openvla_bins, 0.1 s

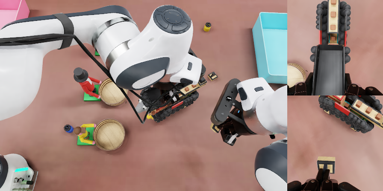R 245 96 666, -14 26 95, 48 -83 30, 6. L 55 -6 704, 1 37 93, 50 80 -33, 50. Camera 896, -2 -36 -93

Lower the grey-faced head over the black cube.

128 128 128 128 128 128 1 128 129 131 128 128 128 26
